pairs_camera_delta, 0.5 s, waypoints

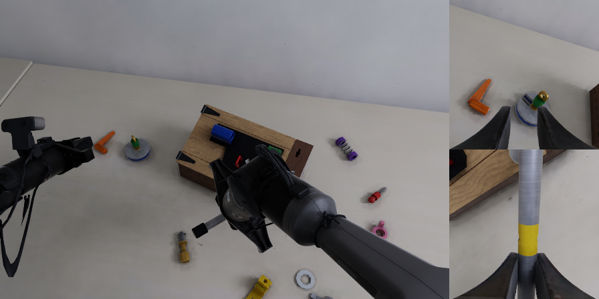R 16 111 624, -13 33 94, 50 83 -22, 14. L -295 -13 711, 33 -38 86, 92 -5 -38, 22. Camera 697, 0 -60 -80

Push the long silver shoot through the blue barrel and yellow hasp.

R: position x=-54 y=-29 z=+15 rotation rx=+16.8 ry=-9.1 rz=-15.6 grip=-14 | L: position x=-52 y=+44 z=+31 rotation rx=-28.5 ry=-5.2 rz=-50.1 grip=+10
